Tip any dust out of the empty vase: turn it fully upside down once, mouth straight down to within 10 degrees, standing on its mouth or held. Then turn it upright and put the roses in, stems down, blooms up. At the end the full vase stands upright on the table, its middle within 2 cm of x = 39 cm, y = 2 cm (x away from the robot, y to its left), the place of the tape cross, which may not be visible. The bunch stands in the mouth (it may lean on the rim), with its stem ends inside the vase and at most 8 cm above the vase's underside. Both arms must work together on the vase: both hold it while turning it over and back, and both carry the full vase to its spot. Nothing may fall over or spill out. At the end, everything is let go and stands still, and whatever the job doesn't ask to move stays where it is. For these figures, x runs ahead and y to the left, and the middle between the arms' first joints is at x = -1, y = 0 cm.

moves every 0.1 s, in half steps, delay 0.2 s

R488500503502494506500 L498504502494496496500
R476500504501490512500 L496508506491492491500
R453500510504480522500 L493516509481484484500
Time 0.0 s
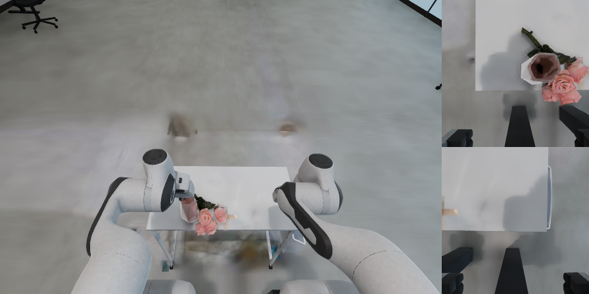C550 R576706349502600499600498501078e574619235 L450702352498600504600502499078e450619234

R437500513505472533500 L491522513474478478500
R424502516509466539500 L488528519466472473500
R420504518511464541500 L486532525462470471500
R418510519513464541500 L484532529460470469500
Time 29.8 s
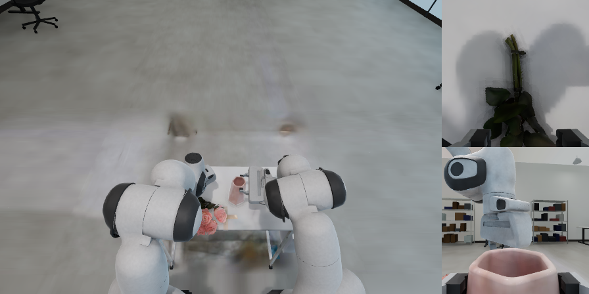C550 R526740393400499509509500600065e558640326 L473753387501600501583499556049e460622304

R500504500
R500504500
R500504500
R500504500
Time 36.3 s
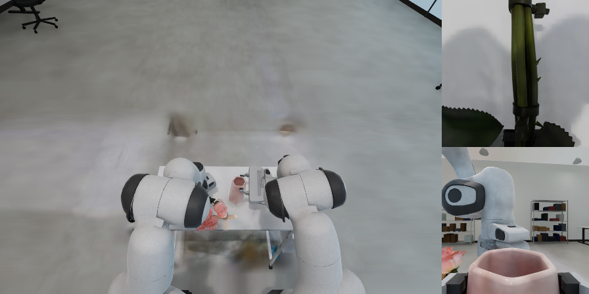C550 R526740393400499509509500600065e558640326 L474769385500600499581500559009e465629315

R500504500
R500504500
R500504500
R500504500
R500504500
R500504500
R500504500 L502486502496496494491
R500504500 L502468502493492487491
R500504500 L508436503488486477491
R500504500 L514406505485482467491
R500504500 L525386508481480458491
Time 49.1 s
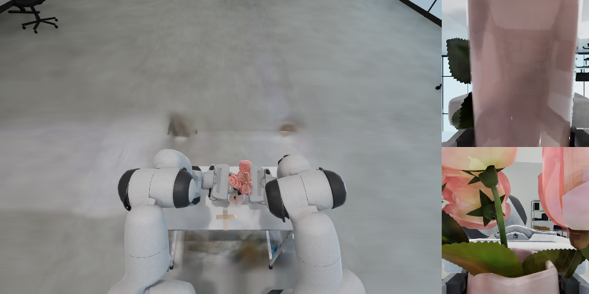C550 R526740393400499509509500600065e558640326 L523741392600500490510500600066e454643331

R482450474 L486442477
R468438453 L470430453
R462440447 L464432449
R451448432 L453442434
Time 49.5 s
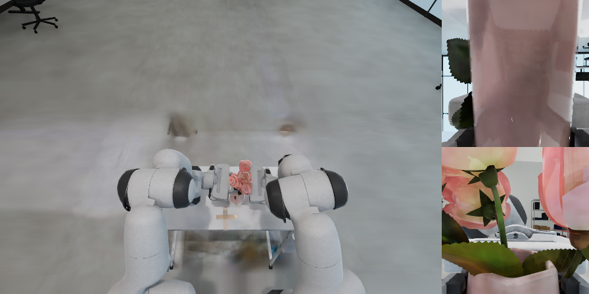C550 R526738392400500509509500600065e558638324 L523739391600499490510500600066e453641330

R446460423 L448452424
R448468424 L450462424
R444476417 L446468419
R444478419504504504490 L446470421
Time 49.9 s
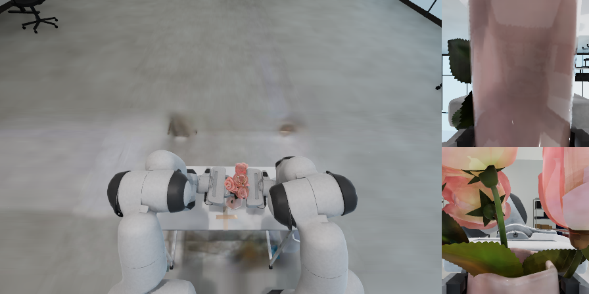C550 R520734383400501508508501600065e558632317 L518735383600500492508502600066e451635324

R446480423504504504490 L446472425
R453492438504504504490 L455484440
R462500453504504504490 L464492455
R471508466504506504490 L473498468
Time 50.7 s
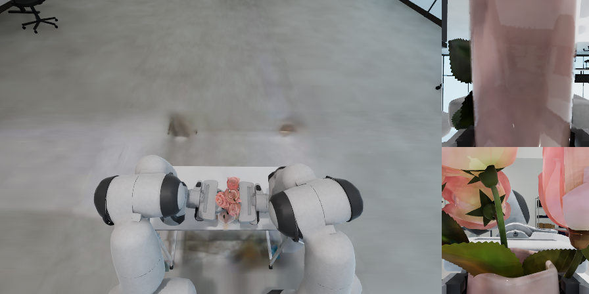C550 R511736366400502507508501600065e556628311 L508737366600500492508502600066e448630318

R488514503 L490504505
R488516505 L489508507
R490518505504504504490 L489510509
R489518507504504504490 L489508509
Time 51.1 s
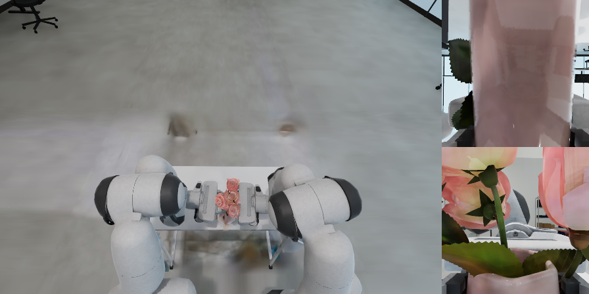C550 R510737366400502508508501600065e556628311 L508738365600500492508502600066e448630319

R489516509504504504490 L491506511
R489510511504504506490e500514520 L491502513
R491506513504504506490e503512516 L491498515
R491504513504504506490 L491496517
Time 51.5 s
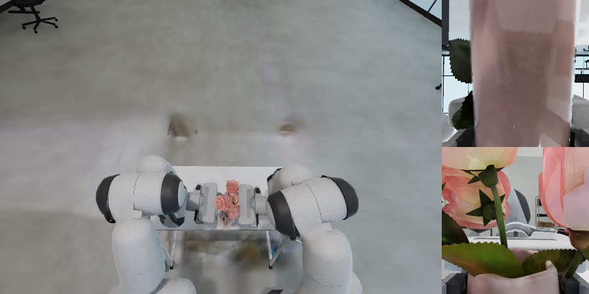C550 R510740365400503507507501600065e555629312 L508741365600500492508502600066e448631320

R491504513504504504490 L491496515
R491504513502504504490 L491496515
R491504513502504504490 L491496515
R493504509 L493494513
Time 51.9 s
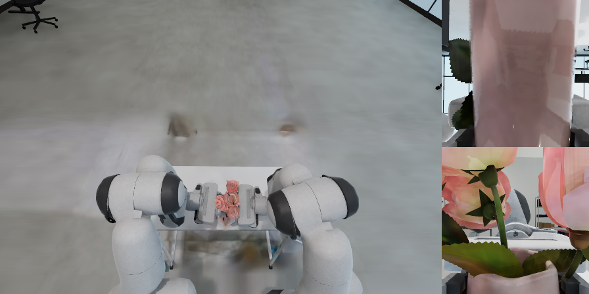C550 R510740365400502508508501600065e556629313 L508741365600500491509502600066e448632320

R498504506 L497494508
R500504502 L502494504
R502504500 L502496502
R502504500 L502496502
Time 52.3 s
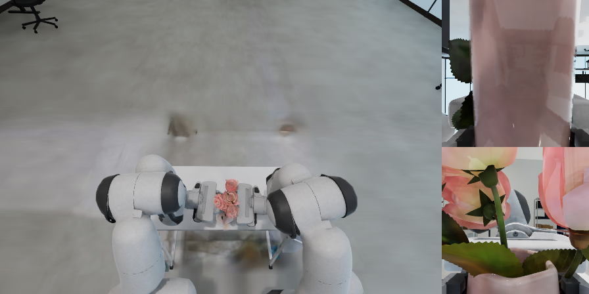C550 R509740366400501509509500600065e556630314 L507741366600501490510500600066e448632320

R502504500 L502496502
R502504500 L502496502
R502504498 L502496500
R500504498 L502496500
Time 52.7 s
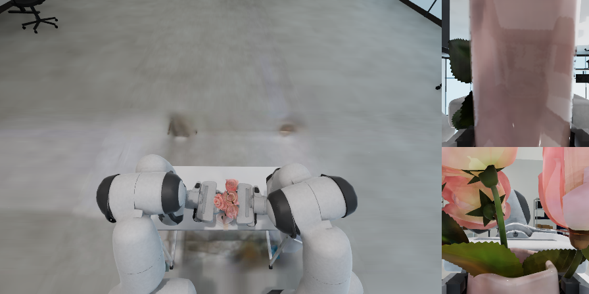C550 R509740367400501509509500600065e556630314 L507741366600501490510500600066e448632321

R500504498 L502496500
R500504498 L502496500
R500504498 L502496500
R500504498 L502496500
L500496500
R500504500 L500496498
R500504500500500502514 L500496498500498498514
R500504500500500502514 L500496498500498498512
R500504500500500502512 L498498498500498498510
R496492502 L496516494500500506500
R492478505 L497522490499500508500
R489474507 L499522488499500508500
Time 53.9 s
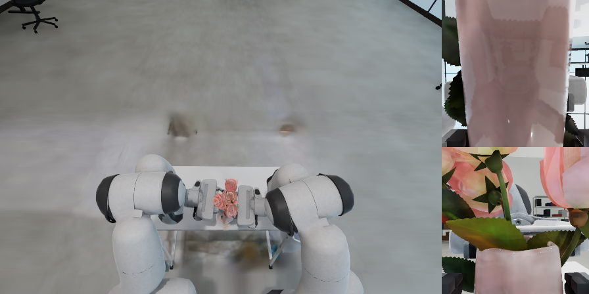C550 R510743366400502510510502600079e555631315 L507737368599496490510499600078e448632320

R492478505 L499522488499500508500
R496482502 L501518490500500506500
R500486496 L499510492
R506488495 L496504496
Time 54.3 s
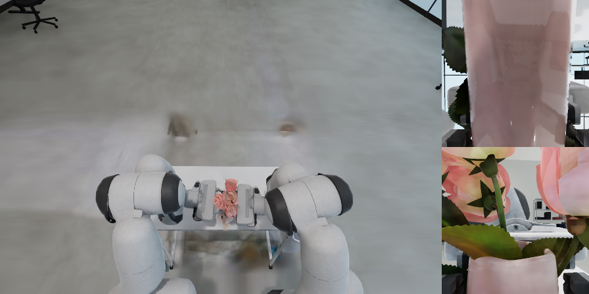C550 R509742367400500509509500600078e555632316 L506739367600498491509500600078e447632320

R511490493 L494498500
R515492491 L490494499
R521492490 L484492501
R527490490 L480490500
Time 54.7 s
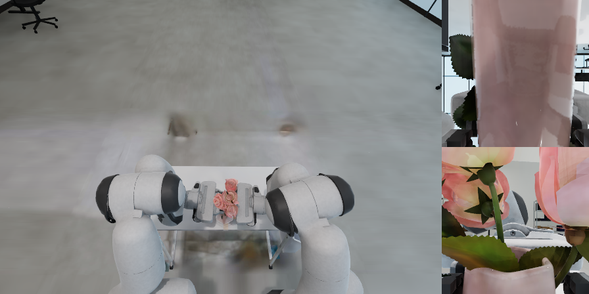C550 R509740368400499509509499600078e555631315 L506740367600500491509501600078e447632320

R535488489 L474488502
R539486485 L470484502
R554486482 L456480502
R566486481 L444478503
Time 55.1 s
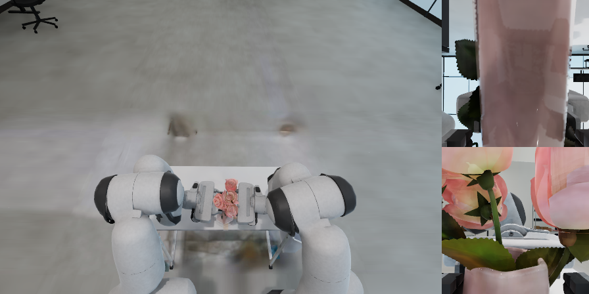C550 R510740368401499510510499599078e556631315 L504740367600500492508501600078e447632320

R556488482 L454478504
R556490482 L454480504
R550494482 L459482505
R546496480 L461484505
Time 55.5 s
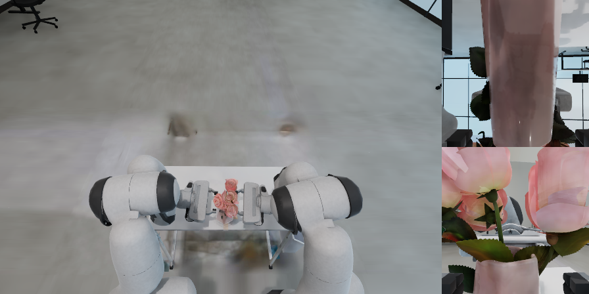C550 R518739368401499511511499599078e559630315 L497740367600501492508500600078e444631319

R544496481 L463484505
R538496481 L469484508
R534496483 L473484508
R532498482 L475486506
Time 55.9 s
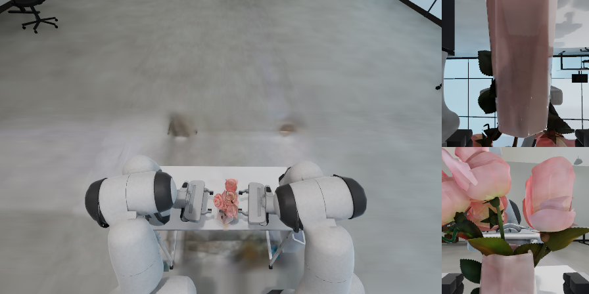C550 R523738367401499511511500599078e561630315 L492740367600502493507500600078e442631319

R530498482 L475486506498504496500
R532498482 L475486506498504496500
R528498482 L479488506498504496500
R523500484 L485488507498504496500
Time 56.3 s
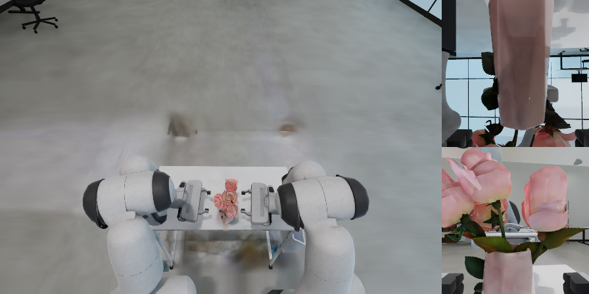C550 R526738367401499511511500599078e562629315 L489739367600502493507499600078e441631319

R517500483 L489488507498504496500
R513500483 L493488507498504496500
R511500483 L494488505498506496500
R511500483 L494492505
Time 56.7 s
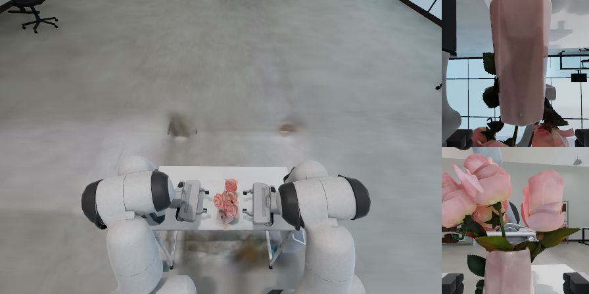C550 R528738367401499511511500599078e563629315 L487739367600501493507499600078e440631319

R511500487 L496496506
R507498493
R502498496
L500506500
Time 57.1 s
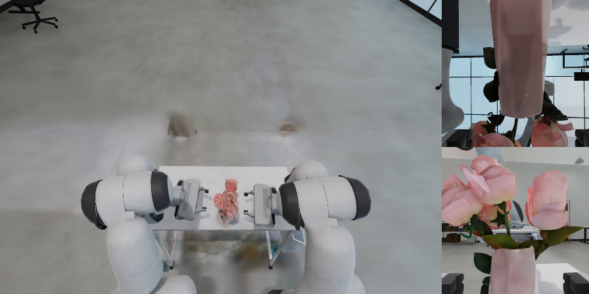C550 R529738365400499509509500600078e563629315 L486737368600500490510500600078e440631319

L500506498
hold
hold
hold
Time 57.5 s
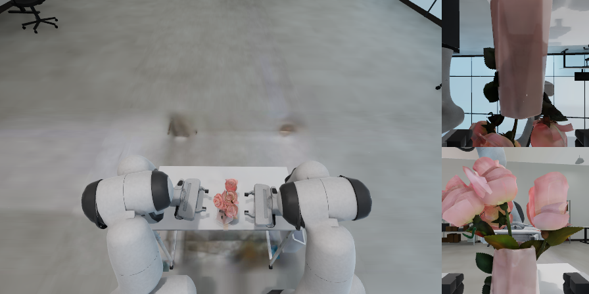C550 R529738365400499509509500600078e563629315 L486738368600500490510500600078e440631319

hold
hold
hold
hold
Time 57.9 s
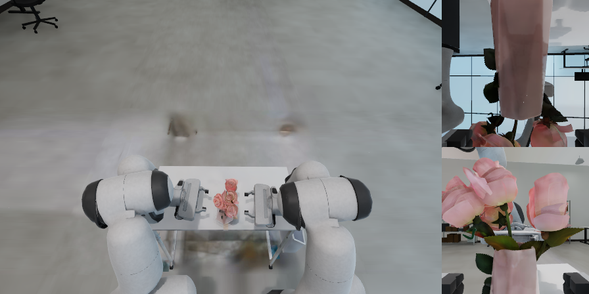C550 R529738365400499509509500600078e563629315 L486738368600499490510500600078e440632320

hold
hold
hold
hold
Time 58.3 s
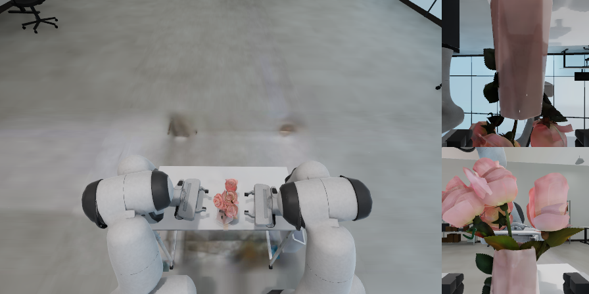C550 R529738365400499509509500600078e563629315 L486738368600500490510500600078e440632320

hold
hold
hold
hold
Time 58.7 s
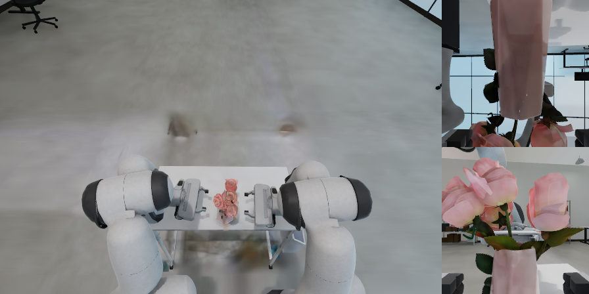C550 R529738365400499509509500600078e563629315 L486738368600500490510500600078e440632320

done
